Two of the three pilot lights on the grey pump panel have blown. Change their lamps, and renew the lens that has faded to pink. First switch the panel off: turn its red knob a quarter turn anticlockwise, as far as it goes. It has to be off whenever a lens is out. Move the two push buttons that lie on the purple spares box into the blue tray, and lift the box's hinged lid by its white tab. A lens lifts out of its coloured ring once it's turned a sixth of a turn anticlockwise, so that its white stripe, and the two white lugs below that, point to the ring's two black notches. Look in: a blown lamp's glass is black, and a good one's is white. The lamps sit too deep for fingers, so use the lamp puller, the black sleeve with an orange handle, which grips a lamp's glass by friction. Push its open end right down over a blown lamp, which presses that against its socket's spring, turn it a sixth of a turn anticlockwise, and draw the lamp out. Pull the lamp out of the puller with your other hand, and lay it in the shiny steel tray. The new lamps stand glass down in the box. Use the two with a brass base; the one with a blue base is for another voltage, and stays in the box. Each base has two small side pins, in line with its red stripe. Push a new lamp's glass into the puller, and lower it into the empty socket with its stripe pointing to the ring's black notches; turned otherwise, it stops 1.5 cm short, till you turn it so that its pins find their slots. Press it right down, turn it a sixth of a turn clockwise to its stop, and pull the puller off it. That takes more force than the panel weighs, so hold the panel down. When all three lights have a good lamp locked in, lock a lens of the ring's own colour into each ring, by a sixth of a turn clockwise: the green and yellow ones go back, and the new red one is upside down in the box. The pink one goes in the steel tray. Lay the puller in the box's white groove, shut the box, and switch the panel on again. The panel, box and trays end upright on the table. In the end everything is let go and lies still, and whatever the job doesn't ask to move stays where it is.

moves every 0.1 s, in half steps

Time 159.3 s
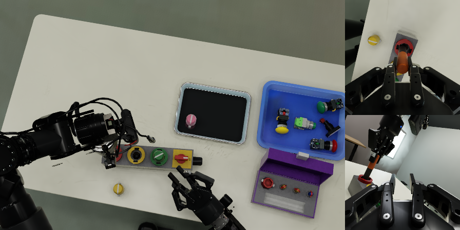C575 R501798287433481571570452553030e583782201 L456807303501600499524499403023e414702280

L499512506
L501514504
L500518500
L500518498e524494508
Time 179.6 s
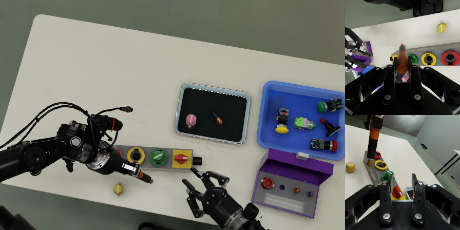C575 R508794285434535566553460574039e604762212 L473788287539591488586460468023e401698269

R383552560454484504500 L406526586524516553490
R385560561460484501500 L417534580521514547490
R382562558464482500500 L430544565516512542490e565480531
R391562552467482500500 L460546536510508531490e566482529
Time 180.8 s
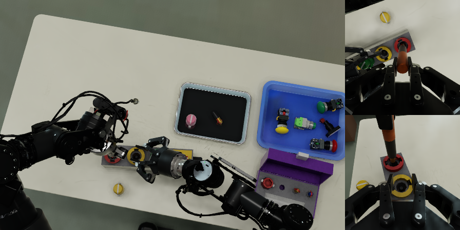C575 R472818302425559529536499593039e572768249 L456800303500600501589500454023e418692277

hold
hold
hold
hold
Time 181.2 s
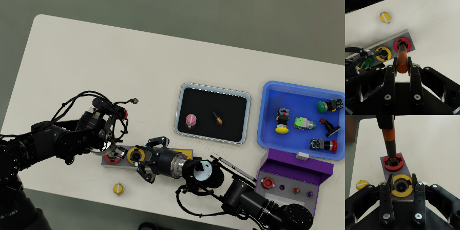C575 R472818302425559529536499593039e572768249 L456800303500600501589500455023e418692277

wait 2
L500506502
L500512502
L498516500
L498518498e517494503
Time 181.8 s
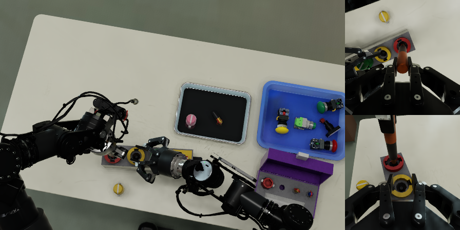C575 R472818302425559529536499593039e572768249 L456802303501600502589500455023e419693278

L500518498e521494504
L500514502
L500516502
L498518498
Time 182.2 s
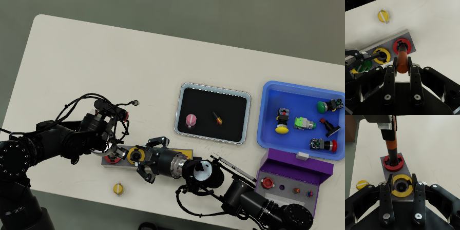C575 R472818302425559529536499593039e572768249 L456805303500600502589500454023e422693279

L500518498
L500520498
L500520498e513504506
L500518498e513502506
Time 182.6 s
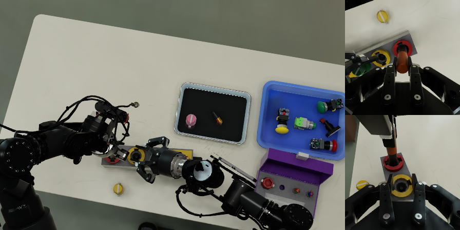C575 R472818302425559529536499593039e572768249 L456809303501600502589500455023e423695280

L498516500
L498518500
L498518498
L500518498
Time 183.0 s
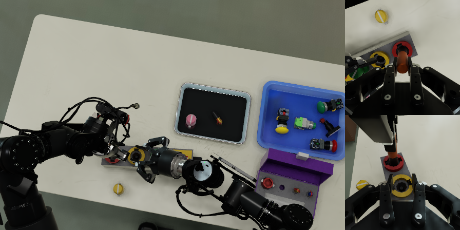C575 R472818302425559529536499593039e572768249 L456812303501600502589500455023e424697282

L500520500
L498520500
L498518500
L500518498
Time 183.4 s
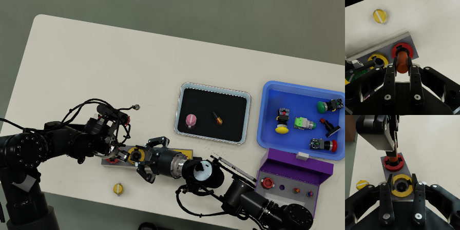C575 R472818302425559529536499593039e572768249 L456815303500600502589500454023e425699283

L500516498
L500512498
L500508500
L500500500
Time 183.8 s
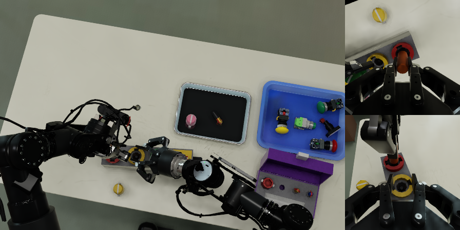C575 R472818302425559529536499593039e572768249 L456817304501600502589500454023e426700284

L500500500
hold
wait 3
L500502500
L500504500
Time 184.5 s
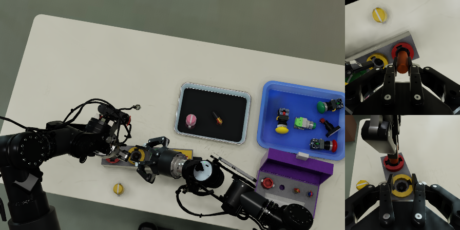C575 R472818302425559529536499593039e572768249 L456817304500600502589500455023e426700284

L500504500502514500490
L500504498502528500490
Re504488509 L500504498500544500490
Re506484511 L500504498498554500490
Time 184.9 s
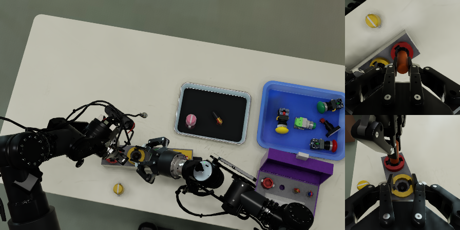C575 R472818302425559529536500593039e573767250 L456817304500600502574501433023e426700284

L499504496498556500490
L499504496500556498490
L499502496500556498490
L499502496500556500490
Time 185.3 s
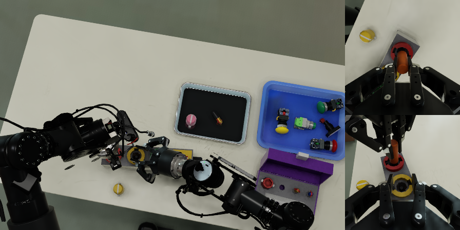C575 R472818302425559529536499593039e573767250 L456817304502600502539501408023e425700284

R500518502 L500502498500558500490
R501534504e493494507 L500502498498558500490
R502534502e493496507 L500502498498556502490
R502522502 L500502498500558502490
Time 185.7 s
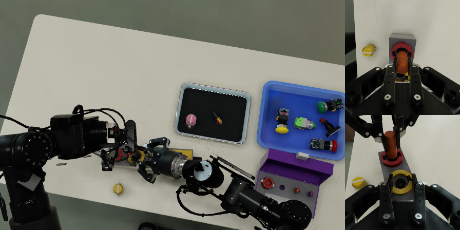C575 R472822303425559530536499593039e572766251 L456817303502600500496500400023e428699284

R498518500 L500502498500544500490e504498501
R500522498 L498502498500530500490e500500500
R503522495 L498502500500514500490
R507522493
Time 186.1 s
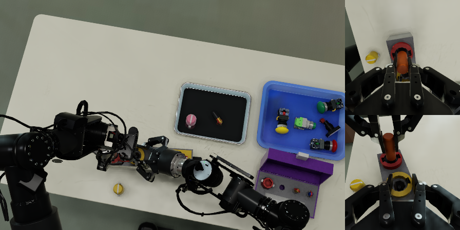C575 R471822304423557530536499593040e571767251 L456817303502600500478501403023e429699284

R507522493
R507522493
R507522493
R507522493
R508522490
R508522490
R507522493 L500490498
R507522493 L500476500
R509522492 L500464500
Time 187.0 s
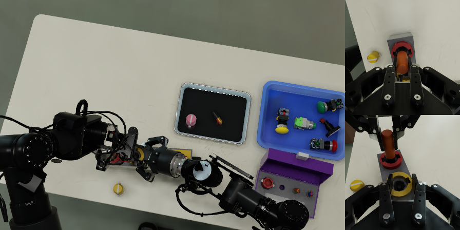C575 R471822304423556530536499593040e571767251 L456815303501600500477500403023e428696282

R511522492495500495500 L502458502
R511522492495500495500 L498440502
R511522492 L494424503502498500490
R509520492 L454436514504492497490
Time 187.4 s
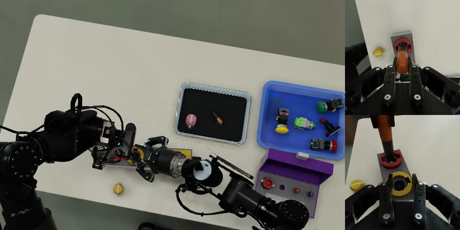C575 R471823304423556530536499593040e571767251 L454803303501600500478500402023e426689278

R509520492 L415456525504488497490
R509502492 L474480513502482498490e495482485
R509482492 L555494502502478498490e546490508
R510454486504502501490e533480504 L605508487500488502490
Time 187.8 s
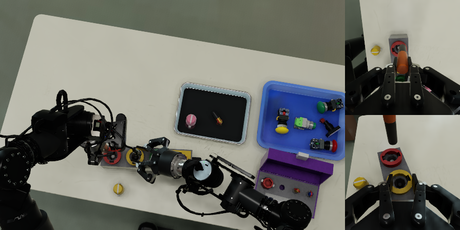C575 R472820302424558530536500593038e574766251 L455799305503600501492501400023e426686275

R509438482511504506490e544482494 L626518479498494502490
R546442461522506508494 L600524480
R576442450531510513500 L565526486498500502490
R602462437533516514500 L529516493
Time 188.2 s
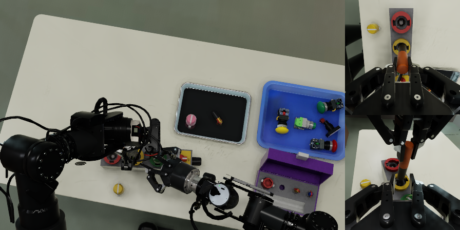C575 R482806295422544545542484589030e588764242 L473803302502600500494500400023e438690280

R612474433537520516500 L509506496
R618498432537522516500
R619512436537524516500
R604532445530522511500
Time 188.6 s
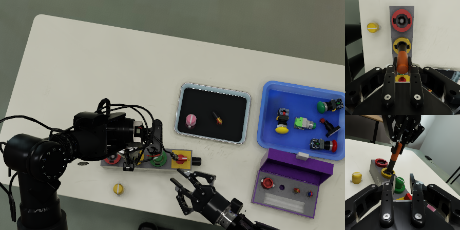C575 R504802284427516566558463573030e602764219 L473804301502600500494500400023e439690280

R588546456526520508500
R553540478519516505500
R524534496511512504500e473536450
R504512501505506505500e479526463
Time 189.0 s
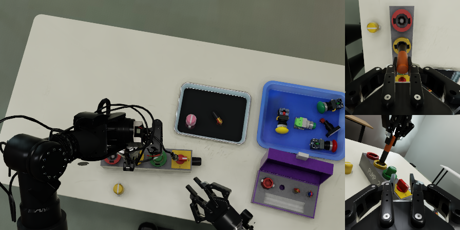C575 R514808280433504574565456561030e601768209 L473804301502600500494500400023e439690280

R504510499
hold
hold
hold
L498506498500500498490
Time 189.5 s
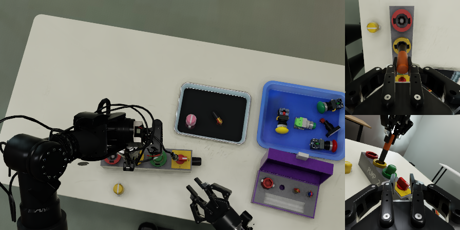C575 R514809280434504575566457561030e600770207 L473804301502600500494500400023e439690280

L495512497499500496490
L496516499
L496516501
L498516500
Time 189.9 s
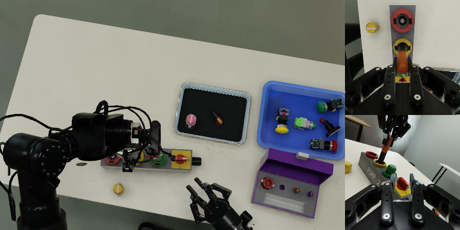C575 R514809280434504575567457561030e600770207 L473807301504600500495500400023e438692281

L498516500
L500518500
L500518502
L500518500
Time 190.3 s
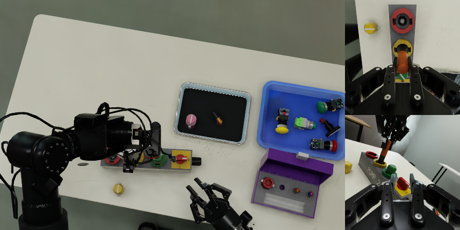C575 R514809280434504575567457561030e600770207 L473810301504600500494500400023e439694282

L498516500
L498516500
L500518500
L500518500
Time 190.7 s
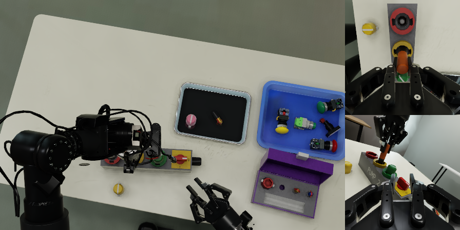C575 R514809280434504575567457561030e600770207 L473813301504600500494500400023e440697284

L498518500
L498518500
L498518500
L498516500
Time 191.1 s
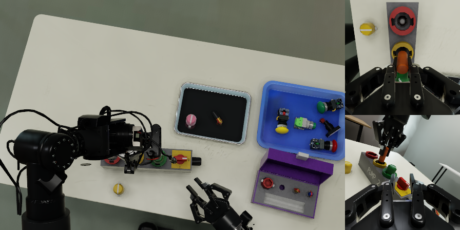C575 R514809280434504575567457561030e600770207 L473816301504600500495500400023e440699285

L498514500
L498508500
L498506500
L500500500
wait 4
L500502500
L500502500500488500490
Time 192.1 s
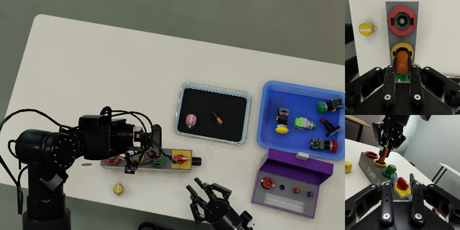C575 R514809280434504575567457561030e600770207 L473817301504600500496500400023e440700285

L500502500500476500490
L498502500500462500490
L498502500500450500490
L498502500500448498490
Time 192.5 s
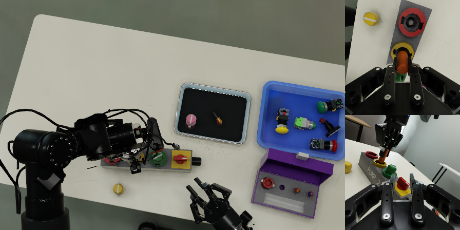C575 R514809280434504575567457561030e600770207 L473817301503600501527500404023e439701286

L498502500500448498490
L500502500500448500490
L500502500500448500490
L498502500500448500490
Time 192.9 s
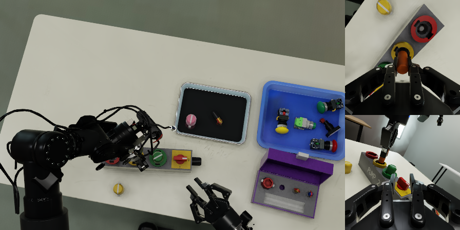C575 R514809280434504575567457561030e600770207 L473817302503600502563500422023e438701286

L500502500500448500490
L500502500500448500490
L500502500500450500490e500502500
L500502498500464500490
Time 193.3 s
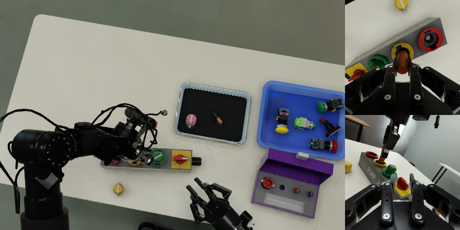C575 R514809280434504575567457561030e600770207 L473817302502600503587500451023e438701286

L500502498500476500490
L500502498500488500490
Le508496499
L500476498e506472489
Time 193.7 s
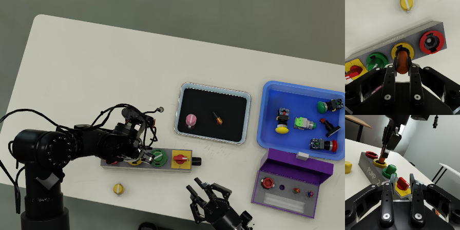C575 R514809280434504575567457561030e600770207 L473817302501600503591500458023e438701286

L500448498
L501420504
L501408508
L505426507499494494490e494444465
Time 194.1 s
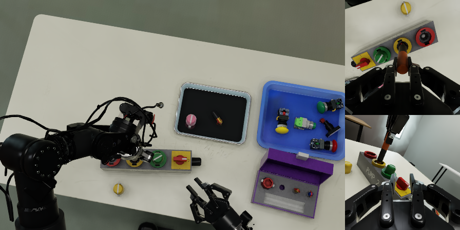C575 R514809280434504575567457561030e600770207 L473802301502600501591499458023e436691280

L507448505492488489490e497462474
L514466501481478483490
L528476497471466477490
L530488495465460474490
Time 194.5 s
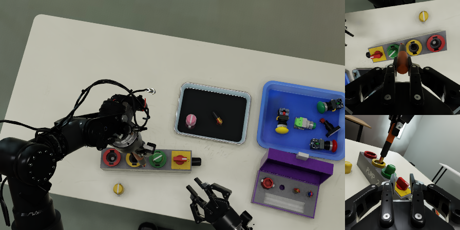C575 R514809280434504575567457561030e600770207 L478796299517597485595480478023e434689279

L530494495462460472490
L529498493464460472490
L529498493465458474490
L531500490465458474490
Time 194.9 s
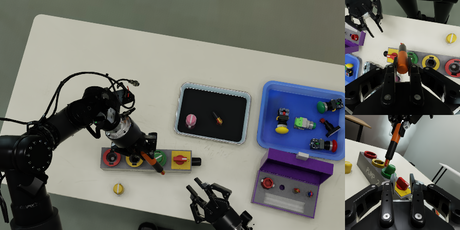C575 R514809280434504575567457561030e600770207 L485794296543585469590459514023e429696282

L531502490467458473490
L532504486467458473490e451548509
L532506484469460475490e446550506
L524508486478470482490
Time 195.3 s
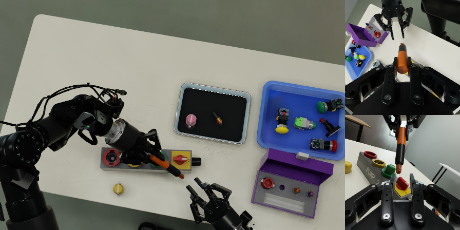C575 R514809280434504575567457561030e600770207 L493795293566567467573451547023e422704284

L514508489486478488490
L508502497493488493490
Le487510498
hold
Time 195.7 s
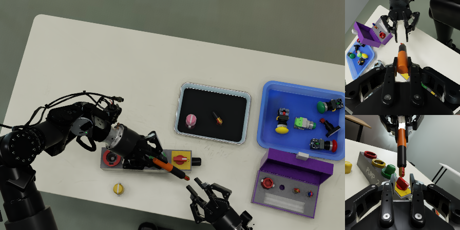C575 R514809280434504575567457561030e600770207 L495795292571563469568451554023e420707284

L499500504
L499500504
L499500504
hold
hold
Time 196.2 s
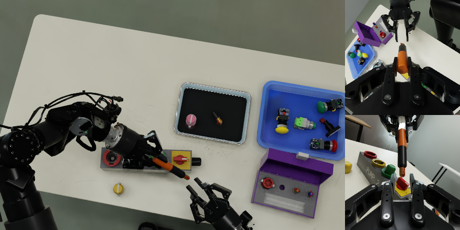C575 R514809280434504575567457561030e600770207 L494795292571563469567450555023e419707284

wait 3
R486500515
R473502531500500498500
R476498527
R487496517e483516487
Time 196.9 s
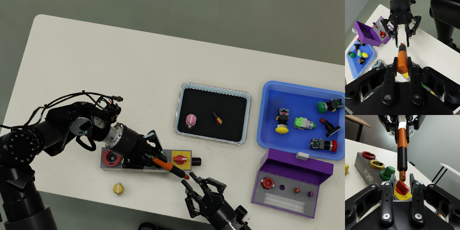C575 R510809285434504575566456561030e597772210 L494795292571563469567450555023e419707284

R495502507500500500469e488512480 Le487508498
R500504502498502500469 Le487508498
R500502498500500500482
R500500500500500500488
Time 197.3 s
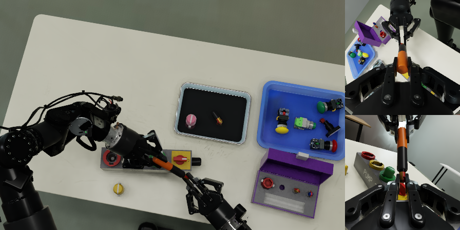C575 R510809285434504575566456561013e596773208 L494795292571563469567450555023e418708284

R500500500500500500488
R500500500500500500488
R511510494 L489492504
R522518488 L475482510
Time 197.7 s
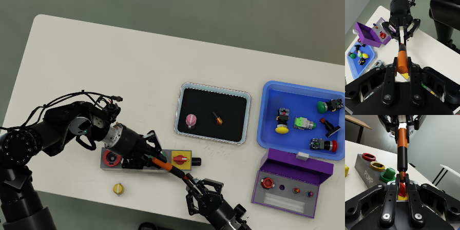C575 R510809284433503574566457561013e597773207 L493794292571562468567450555023e417708284

R537528493493504495490 L480486514
R546528498488506490490e518482474 L491496508
R550502532479506487490e531468492
R561490566469512483490 Le489508498
